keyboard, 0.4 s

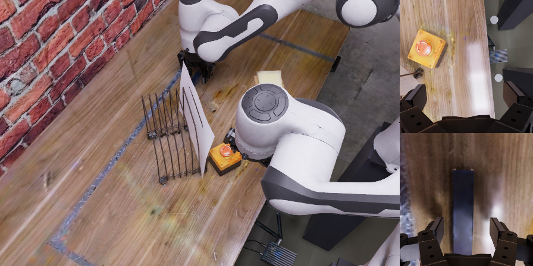R -11 966 857, 3 100 -1, 86 -3 -50, 52. L 125 754 410, 8 97 23, 84 6 -55, 85. Camera 996, 0 84 54, 100 0 0

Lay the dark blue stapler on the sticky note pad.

R> x1
